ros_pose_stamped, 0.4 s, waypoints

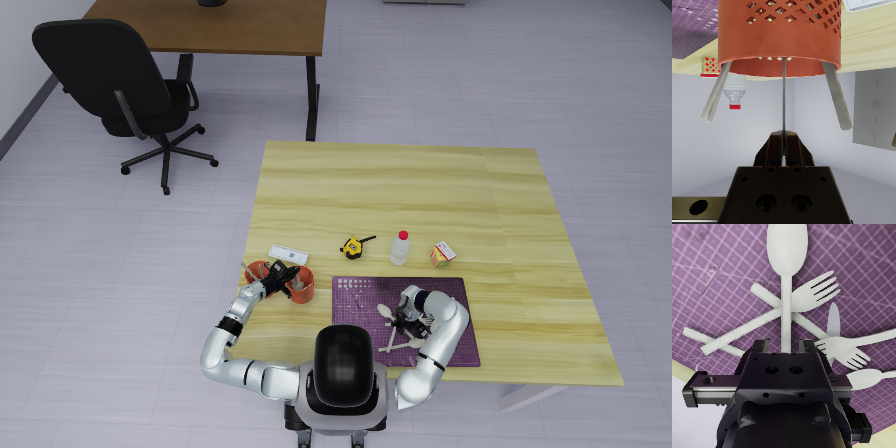R 242 -171 28, -5 -6 -100, 72 -70 0, 29. L 347 172 163, 71 -63 -31, 66 75 -1, 1. Camera -184 20 1184, 57 4 -82, 9 -100 1
right_pose: {position: {x: 0.2423, y: -0.1714, z: 0.0282}, orientation: {x: 0.921, y: 0.388, z: -0.037, w: 0.016}}
right_gripper: {position: 0.0291}
left_pose: {position: {x: 0.3468, y: 0.1716, z: 0.1631}, orientation: {x: 0.285, y: 0.758, z: -0.211, w: 0.547}}
left_gripper: {position: 0.0014}

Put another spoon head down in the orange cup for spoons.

right_pose: {position: {x: 0.2458, y: -0.1717, z: 0.0209}, orientation: {x: 0.920, y: 0.389, z: -0.031, w: 0.022}}
right_gripper: {position: 0.0302}
left_pose: {position: {x: 0.3469, y: 0.1717, z: 0.1633}, orientation: {x: 0.285, y: 0.758, z: -0.211, w: 0.547}}
left_gripper: {position: 0.0000}
